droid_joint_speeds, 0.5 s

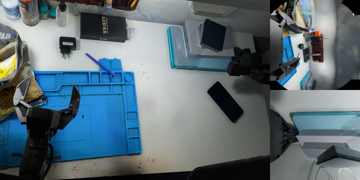R joints 86 -128 -21 -65 -34 -8 -14, 580 -496 22, 71 2 -70, 70 4 71, 0. L joints 47 22 4 -147 18 21 7, 369 220 176, 95 -15 -29, -15 -99 0, 108. Camera 147 206 863, 26 -29 -92, -5 -96 29

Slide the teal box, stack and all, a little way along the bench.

[-0.18, -0.07, 0.02, -0.51, -0.07, 0.43, -0.13, 1.00, -0.78, 0.18, -0.51, 0.08, -0.01, 0.68, -0.09, 0.00]
